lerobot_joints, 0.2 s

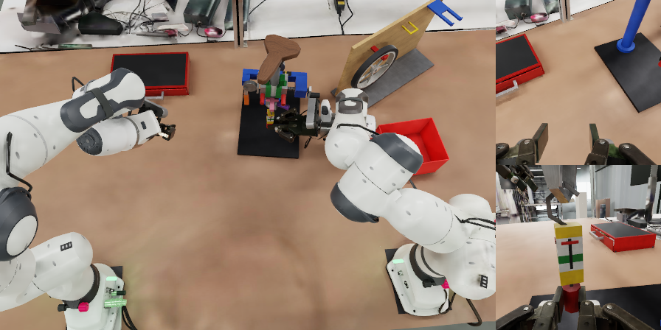R joints -105 -52 129 -127 142 89 -140, 514 -93 99, 22 95 -21, 97 -23 -1, 21. L joints 24 -8 -47 -134 142 196 -138, 452 258 241, 55 -33 -77, -52 -86 0, 50. Camera -164 24 1267, 41 -2 -91, -6 -100 -1
{"right_j1.pos": -104.6, "right_j2.pos": -51.8, "right_j3.pos": 128.6, "right_j4.pos": -126.7, "right_j5.pos": 141.9, "right_j6.pos": 89.4, "right_j7.pos": -139.6, "right_grip.pos": 24, "left_j1.pos": 24.0, "left_j2.pos": -7.7, "left_j3.pos": -46.7, "left_j4.pos": -134.1, "left_j5.pos": 142.2, "left_j6.pos": 195.8, "left_j7.pos": -138.4, "left_grip.pos": 57}

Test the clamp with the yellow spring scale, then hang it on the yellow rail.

{"right_j1.pos": -103.4, "right_j2.pos": -50.2, "right_j3.pos": 127.4, "right_j4.pos": -127.6, "right_j5.pos": 140.8, "right_j6.pos": 90.4, "right_j7.pos": -139.1, "right_grip.pos": 0, "left_j1.pos": 24.0, "left_j2.pos": -7.7, "left_j3.pos": -46.7, "left_j4.pos": -134.1, "left_j5.pos": 142.2, "left_j6.pos": 195.8, "left_j7.pos": -138.4, "left_grip.pos": 57}
